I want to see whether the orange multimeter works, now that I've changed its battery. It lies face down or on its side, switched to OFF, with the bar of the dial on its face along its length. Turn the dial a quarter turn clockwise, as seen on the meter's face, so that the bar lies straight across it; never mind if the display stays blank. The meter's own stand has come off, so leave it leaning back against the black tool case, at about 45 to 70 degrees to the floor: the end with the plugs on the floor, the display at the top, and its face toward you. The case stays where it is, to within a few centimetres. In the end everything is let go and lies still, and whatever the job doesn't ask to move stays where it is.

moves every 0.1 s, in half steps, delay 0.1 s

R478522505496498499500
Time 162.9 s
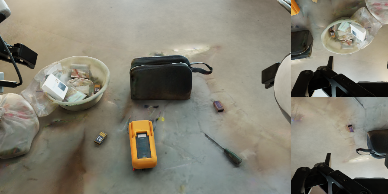C549 R572607354504588547401498512088e539563208 L418605374505588548401497516088e410564223

R459542510492498499500
R439560514488496500500
R450546515492498499500
R448548517492498499500
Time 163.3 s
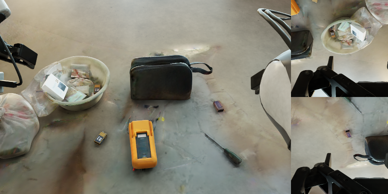C549 R567613354504590543401499510088e540561209 L418605374505588548401497516088e410564223

R444550520492498501500
R434560521490498501500
R448546519492500501500
R446548521492500501500
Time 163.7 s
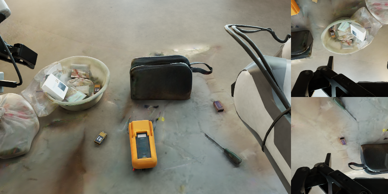C549 R559621356504593537400501508088e542558212 L418605374505588548401497516088e410564223

R442552522492498501500
R432560523490498501500
R446546519492498501500
R446550519492498501500
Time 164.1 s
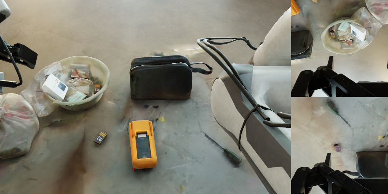C549 R552629357504595532400502506088e543553217 L418605374505588548401497516088e410564223

R442552520490498501500
R432560523490498501500
R446546519492500501500
R444550522492500503500
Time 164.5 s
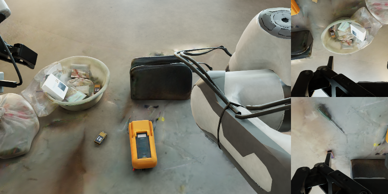C549 R544637359504596526400503504088e544548225 L418605374505588548401497516088e410564223

R440552522490498503500
R429558526488498504500
R443542524490498503500
R439544526490500501500
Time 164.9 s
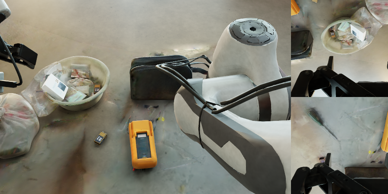C549 R537644360503597522400503502088e544544232 L418605374505588548401497516088e410564223

R435548529490498503500
R427556530488498504500
R441544526490500503500
R439546526490500503500
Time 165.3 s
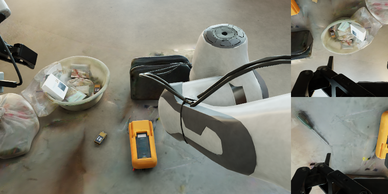C549 R529653362503599516400503500088e544539244 L418605374505588548401497516088e410564223

R433550527488498504500
R423558528488498504500
R437544527490500503500
R437548527490500503500
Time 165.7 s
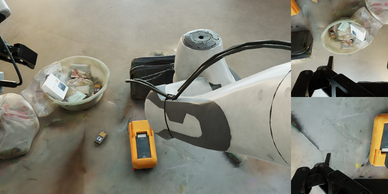C549 R521661363503599510400503498088e542537256 L418605374505588548401497516088e410564223

R435552529488498504500
R427560530488498502500
R443546526490498501500
R441552528490498501500
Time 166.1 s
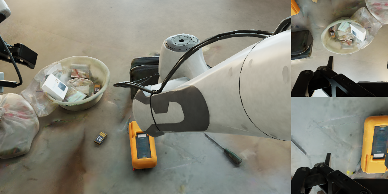C549 R512669365501600504400502496088e541536269 L418605374505588548401497516088e410564223

R437554531490498501500
R434558531490496501500
R443548528492498501500
R449544527494498501500
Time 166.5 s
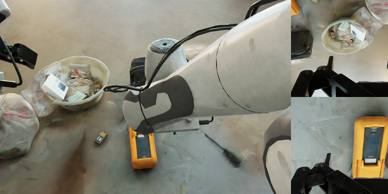C549 R504677366501600498400501494088e540538282 L418605374505588548401497516088e410564223

R455538526494498501500
R459532524
R463528523496498501500
R466522521
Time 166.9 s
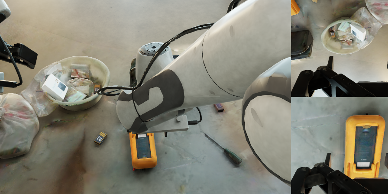C549 R499683368500600494400500493088e539540292 L418605374505588548401497516088e410564223

R472518520
R476514517500500498500
R478512515
R478510515500500498500
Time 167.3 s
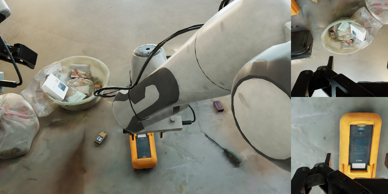C549 R495686369500600492400499492088e538542297 L418605374505588548401497516088e410564223

R480510515
R484506514
R490504513
R493500511
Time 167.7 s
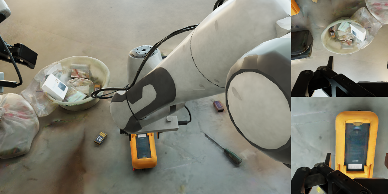C549 R493687369500600491400499491088e538543300 L418605374505588548401497516088e410564223

R495498511
R495496511
R495496511
R497496508
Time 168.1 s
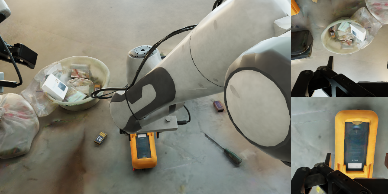C549 R493688370500600491400499492088e538543301 L418605374505588548401497516088e410564223

R499498504
hold
hold
hold
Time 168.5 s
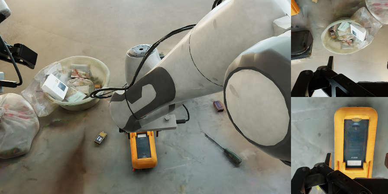C549 R493687371501600492400500492088e538544301 L418605374505588548401497516088e410564223

hold
R498524498
R496546499
R496546501
R494550503
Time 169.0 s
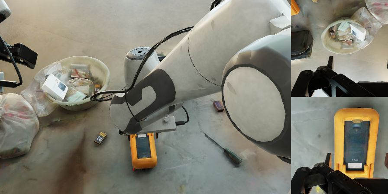C549 R492690370502600491400501492088e538545303 L418605374505588548401497516088e410564223

R499548506
R501544506
R501540506
R501536506
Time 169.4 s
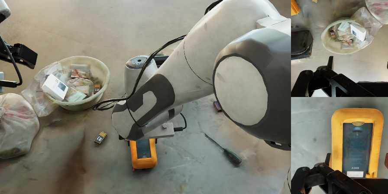C549 R492696370501600491400501492088e537547308 L418605374505588548401497516088e410564223

R501530508
R503526508
R503524508
R501524506
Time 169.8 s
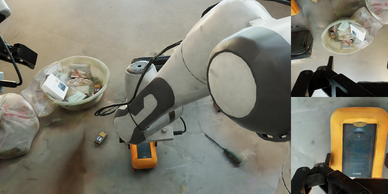C549 R492701369501600490400501492088e537549311 L418605374505588548401497516088e410564223

R501524506
R501520506
R501514506
R501508508
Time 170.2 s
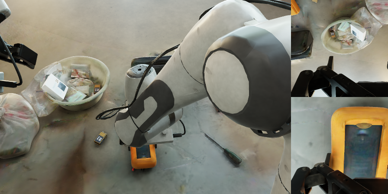C549 R492704369501600490400500492088e536551313 L418605374505588548401497516088e410564223

R503504508
R503502508
R503502506
hold
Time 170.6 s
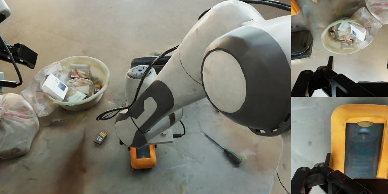C549 R492704370501600491400500492088e536551314 L418605374505588548401497516088e410564223

hold
hold
hold
hold
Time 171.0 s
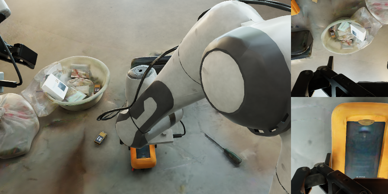C549 R492705370501600492400500492088e536551314 L418605374505588548401497516088e410564223

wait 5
R502498498500498498460 L528504510494502497487
R502498498500498498460 L555510521485504494487
R502498498500500498460 L559508522485504494489
R502496498 L577506530481506492500
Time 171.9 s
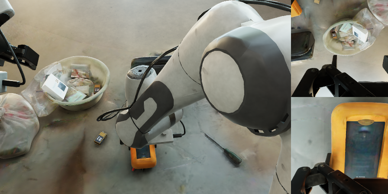C549 R492705370501600492400500491087e535551314 L421607375506589546401498517075e410562225

R502496498 L586502537479506491500
R502496498 L571498531481504492500
R504478497 L577498532479504493500
R506460499 L583500533477504491500
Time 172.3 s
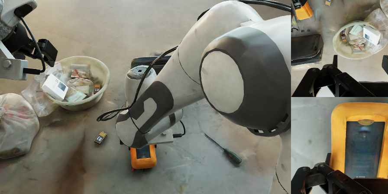C549 R492705370501600492400500491087e535551314 L430609379510592539402503520074e408554234

R506458499 L570498527481504492500
R509440505503496506490 L577498530479504493500
R509426507504490514490 L583498531477504493500
R510432503502490514490 L572496525481504492500
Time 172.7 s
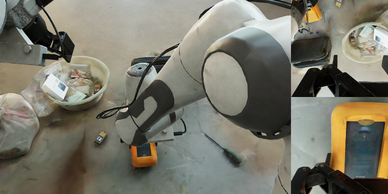C549 R493702371501600492400500491087e536550312 L440610383514594531403507522074e408547244

R517430506507482521490 L579496530479504493500
R519428506510476529490 L585496531479504493500
R517440506509480525490 L572494525481504492500
R524438511514478526490 L579496530479504493500
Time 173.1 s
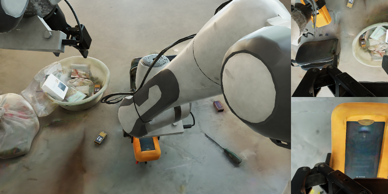C549 R494695372493600493402492484087e539546307 L449611387517595524403512523074e409543254

R524436515516474530490 L583498533479504493500
R518444514516478526490 L570496527481504494500
R525442519520476526490 L579496530479504493500
R527440523522474527490 L585496531477504493500
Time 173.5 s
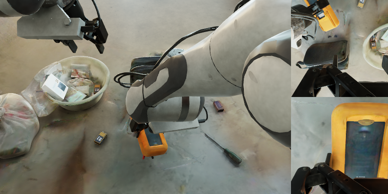C549 R498688374478598496406478472087e543543301 L460612392521596516405517525074e412538266

R521448519519480524490 L572494527481504492500
R527444525521478523490 L579496530481504492500
R530440526524476527490 L585496533479504493500
R521448519519478524490 L570494525481504494500
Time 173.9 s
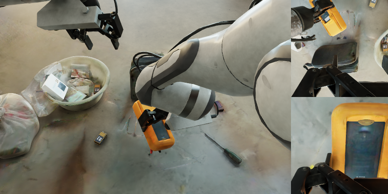C549 R501684377468595501412470463087e545541297 L468613395524597509406521525074e415536276

R525442523522478525490 L576496528479504495500
R526438529524476527490 L585498531477506493500
R518442526522480525490 L572496527481504492500
R521438534524478527490 L579498530479504493500
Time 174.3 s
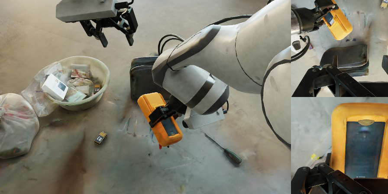C549 R507679380456589505422464450087e546540294 L479614400528596499407527526074e420536288

R524434541528478531490 L585498531477506491500
R517440538526482527490 L574496524481504492500
R524436543528482529490 L580500528479506493500
R524432547533480532490 L587502529475508491500
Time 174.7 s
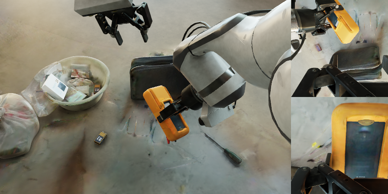C549 R511675382446584507430461440087e548540292 L488615403531595491409532525074e424537298

R518438542528484527490 L572498523479506493500
R522434545530484528490 L578502526477506491500
R522432547532484530490 L582506525475508491500
R516438544530486526490 L571502521477506491500
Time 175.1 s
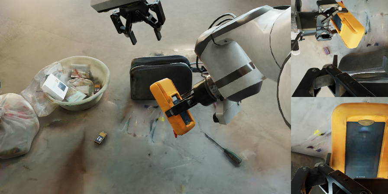C549 R516669386436576511441460429087e550540292 L499617407534592480411539525074e430541310

R518438546532486528490 L569506519477508491500
R516440546532488528490 L562508514477508491500
R514442547532488528490 L558506510477508491500
R512450543527492523490 L543500508483506494500
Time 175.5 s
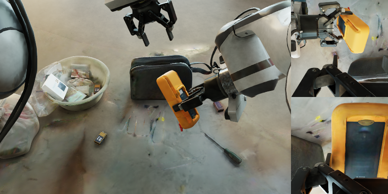C549 R520664388428568514451463421087e553540292 L508620408537587469414545523074e435546320

R508454543525494521490 L535500505485504494500
R505456540523494521490 L528498500487504496500
R503456540523494521490 L526498497489502495500
R505458540521496519490 L524498497489502495500
